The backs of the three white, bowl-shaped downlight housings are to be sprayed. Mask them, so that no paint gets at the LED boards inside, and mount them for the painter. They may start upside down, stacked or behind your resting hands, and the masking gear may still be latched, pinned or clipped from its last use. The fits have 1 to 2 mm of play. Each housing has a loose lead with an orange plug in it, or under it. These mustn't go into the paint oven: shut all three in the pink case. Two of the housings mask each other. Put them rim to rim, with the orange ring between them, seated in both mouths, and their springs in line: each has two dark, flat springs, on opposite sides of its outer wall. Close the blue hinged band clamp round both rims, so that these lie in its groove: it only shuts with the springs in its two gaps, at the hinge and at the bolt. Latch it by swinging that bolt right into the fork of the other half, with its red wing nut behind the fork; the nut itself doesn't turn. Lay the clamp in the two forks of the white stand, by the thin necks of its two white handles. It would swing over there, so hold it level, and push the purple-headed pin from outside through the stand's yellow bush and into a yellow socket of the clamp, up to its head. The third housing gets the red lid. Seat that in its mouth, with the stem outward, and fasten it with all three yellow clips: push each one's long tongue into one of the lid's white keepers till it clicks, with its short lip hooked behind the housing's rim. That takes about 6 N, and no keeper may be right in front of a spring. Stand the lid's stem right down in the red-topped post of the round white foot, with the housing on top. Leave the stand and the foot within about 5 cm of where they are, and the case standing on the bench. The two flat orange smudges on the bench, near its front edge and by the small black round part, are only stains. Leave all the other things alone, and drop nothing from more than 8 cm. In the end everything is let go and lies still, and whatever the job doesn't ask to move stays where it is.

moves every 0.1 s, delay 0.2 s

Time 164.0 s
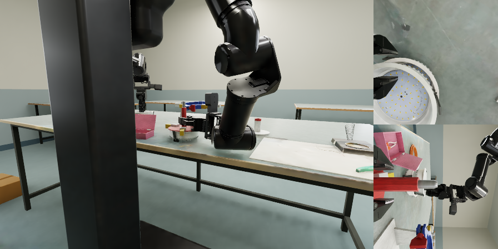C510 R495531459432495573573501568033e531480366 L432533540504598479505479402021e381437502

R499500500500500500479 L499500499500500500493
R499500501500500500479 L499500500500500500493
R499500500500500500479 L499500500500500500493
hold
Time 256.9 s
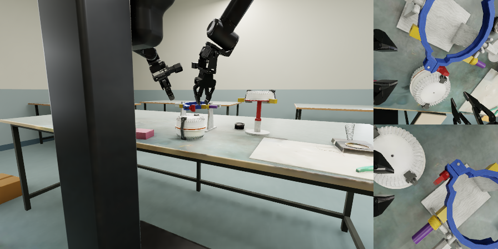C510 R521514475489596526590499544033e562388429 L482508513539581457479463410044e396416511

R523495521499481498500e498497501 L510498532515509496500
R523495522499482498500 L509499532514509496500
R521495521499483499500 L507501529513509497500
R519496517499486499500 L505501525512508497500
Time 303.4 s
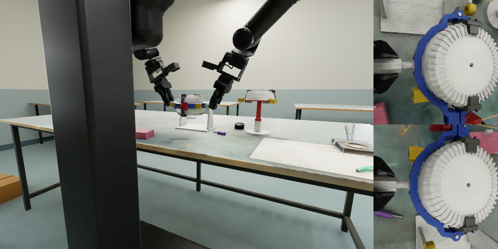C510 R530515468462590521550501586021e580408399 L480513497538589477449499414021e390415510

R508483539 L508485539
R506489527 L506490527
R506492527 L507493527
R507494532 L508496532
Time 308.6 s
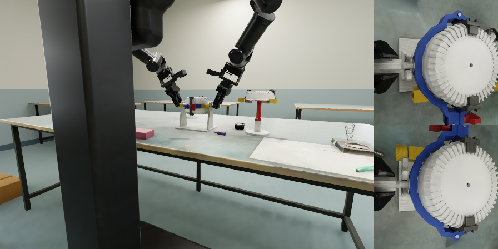C510 R539522506463590521550500587021e568419426 L490521535541588477450501413021e406423511

R500503499 L499503499
R500503499 L499504499
R500503499 L500504499
R500503499 L500503498
R500503499500500499520 L499503498
R500503499500500499520 L499503498
R500503498500500500517 L499503499
R500502497499500500505 L499503499
R501502497 L499503498
R501502498 L499503498
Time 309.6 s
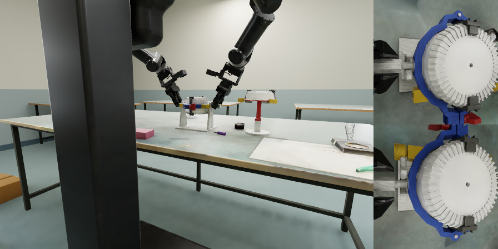C510 R539523506463590522550499587039e568419426 L490521535541589477450501413021e406423511

R501501498 L499503499
R503497497 L499503499
R505493496 L499503498
R509483491 L499503498
R512475487 L499503498
R513476478499503498493 L499503498
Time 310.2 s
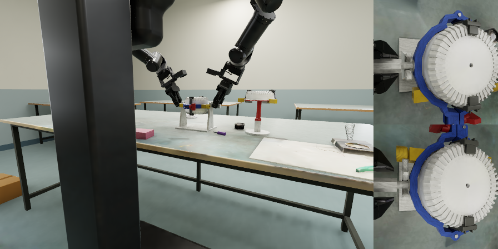C510 R541518504463590521550500587039e570416422 L490521535541589477450501413021e406423511

R510482470498505497493 L499503499
R506489473498504498495 L499503499
R505497472498504498500 L499503498
R506503466498505498500 L499503498
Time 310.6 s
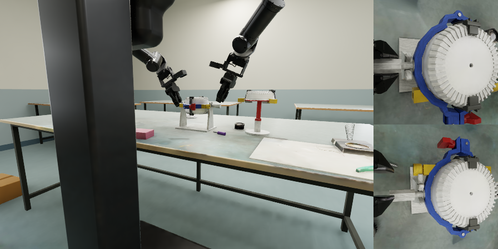C510 R544512495467592522554500584033e575410415 L490521535541589477450501413021e406423511

R505506464497505498500 L499503498
R505512467497505498500 L499503498
R504518469497505498500 L499503499
R504520471497505498500 L499503499
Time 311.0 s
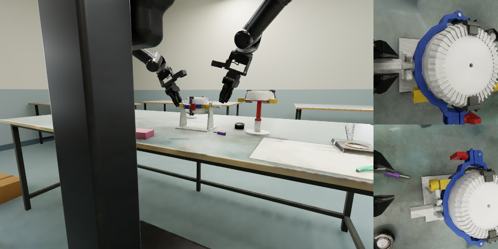C510 R546514483471593522559500580033e578409407 L490521535541589477450501413021e406423511

R501527479497505498500 L499503498
R501534486497505498500 L499503498
R500533488496504498500 L499503499
R500529491497504498500 L499503499
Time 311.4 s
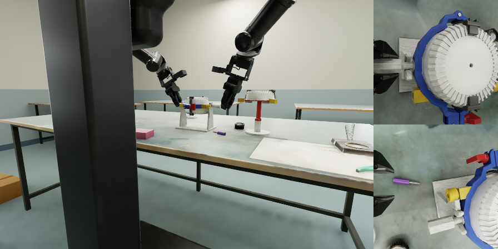C510 R547526476476595521566500575033e578413405 L490521535541589477450501413021e406423511

R500525495498503499500 L499503498
R500521496498502499500 L499503498
R500517498498502499500 L499503499
R499513498 L499503499
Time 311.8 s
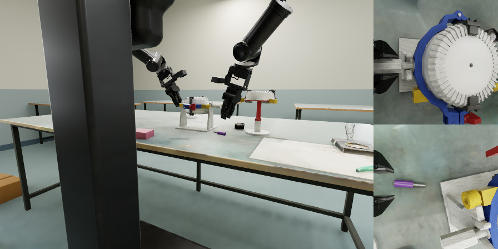C510 R547534474479596520568500573033e577417408 L490521535541589477450501413021e406423511

R500511498499502499500 L499503498
R501507498 L499503498
R500506498 L499503498
R501506498 L499503499
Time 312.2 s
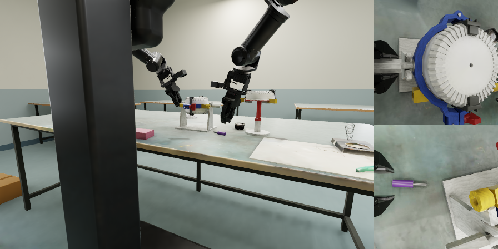C510 R547538474480596519570500572033e576420410 L490521535541589477450501413021e406423511

R500507498499501500500 L499503499
R500507498 L499503498
R500506498 L499503498
R500505498 L499503498
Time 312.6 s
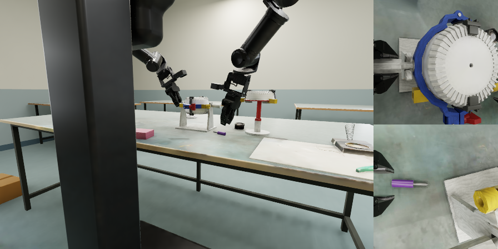C510 R547540474481596519570500571033e576421411 L490521535541589477450501413021e406423511

R501503499 L499503499
R501502499 L499503499
L499503498
R500501498 L499503498
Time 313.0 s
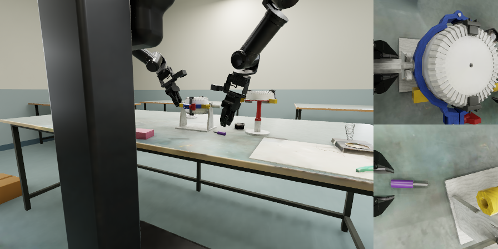C510 R547541474481596519571500571033e575422412 L490521535541589477450501413021e406423511

R500501498 L499503499
L499503499
L499503498
L499503498
L499503498
L499503499
L499503499
L499503498
L499503498
R499503500499501500500 L499503498
R498506501 L499503498
R497512503 L499503499
R497515505 L499503499
R497512503501501499500 L499503498
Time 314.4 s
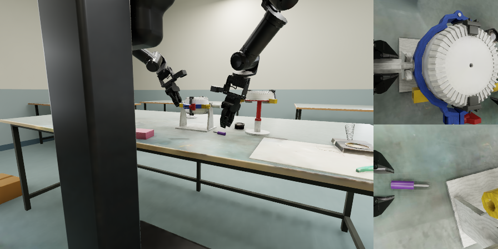C510 R547544474481596518571501570033e574424413 L490521535541589477450501413021e406423511

R497509503 L499503498
R497508503 L499503498
R497508504 L499503498
R498507504 L499503499
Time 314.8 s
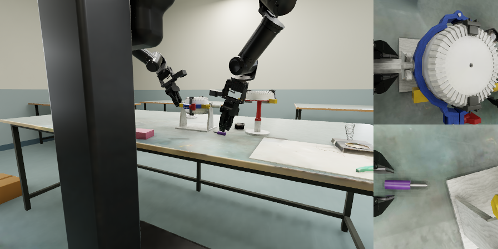C510 R545549475482597518572500570033e573427415 L490521535541589477450501413021e406423511

R498505503500501500500 L499503499
R499504503 L499503498
R499504503 L499503498
R499504503 L499503499
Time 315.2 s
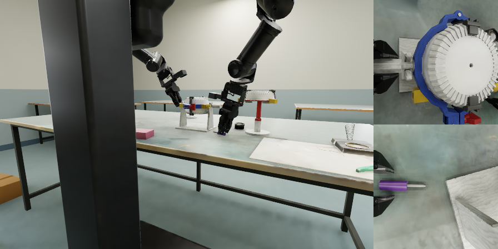C510 R545551475482597518572500569033e572429416 L490521535541589477450501413021e406423511

R499504503 L499503499
R499502503500501500467 L499503498
R499500502500500500467 L499503498
R499499501500500501478 L499503498
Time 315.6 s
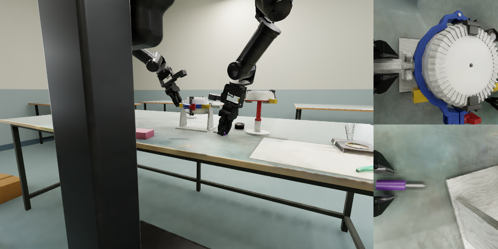C510 R545553475482597518572500569023e571430416 L490521535541589477450501413021e406423511

R500500501501500500485 L499503499
R501500501501500500485 L499503499
R500500500500500500485 L499503498
L499503498
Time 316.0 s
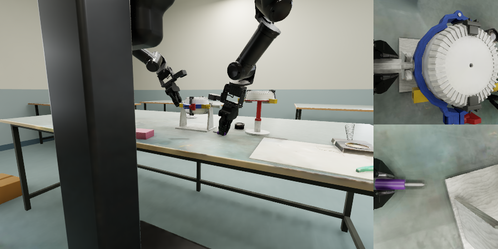C510 R544552476482597519572500569016e571430416 L490521535541589477450501413021e406423511

L499503498
L499503499
L499503499
L499503498
L499503498
L499503498
L499503498
L499503499
L499503499
L499503498
L499503498
L499503499
R500494501 L499503499
R500488501 L499503498
R501472502501498500490 L499503498
R501460502501496500490 L499503498
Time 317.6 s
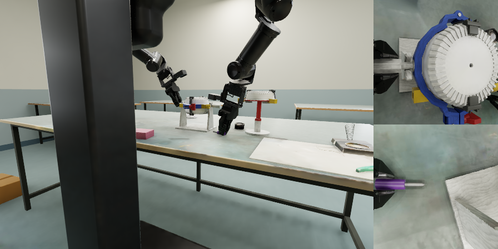C510 R544551475482597518572501569016e572427416 L490521535541589477450501413021e406423511

R501450504501492500490 L499503498
R501447505501490500490 L499503499
R503449511502490500490 L499503499
R504452517502489500490 L499503498
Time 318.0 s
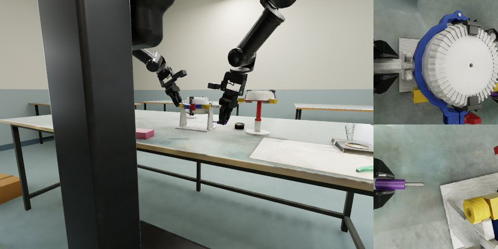C510 R544531475479597515564502577016e575416413 L490521535541589477450501413021e406423511

R504469520501491499490 L499503498
R504484520501494499490 L499503498
R502494515501496500490 L499503498
R502495513501497500490 L499503499
